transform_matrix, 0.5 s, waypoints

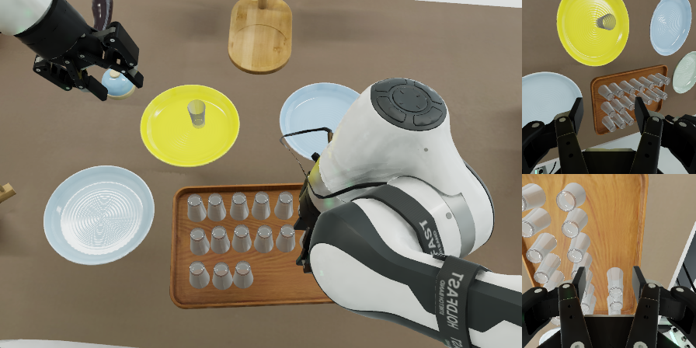R 274 -56 131, -1 18 -98, -100 -8 -1, 51. L 454 221 235, 4 -45 -89, 7 -89 46, 62. Camera -16 3 850, 49 1 -87, 6 -100 2
right matrix: 0.079 -0.997 -0.008 0.274 -0.981 -0.079 0.179 -0.056 -0.179 -0.006 -0.984 0.131; gripper: 0.051
left matrix: 0.997 0.070 0.039 0.454 0.080 -0.888 -0.453 0.221 0.003 0.455 -0.890 0.235; gripper: 0.062

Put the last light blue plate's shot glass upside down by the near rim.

right matrix: 0.095 -0.995 -0.034 0.273 -0.931 -0.101 0.350 -0.117 -0.351 -0.001 -0.936 0.166
left matrix: 0.997 0.072 0.038 0.453 0.082 -0.889 -0.451 0.220 0.001 0.453 -0.892 0.236
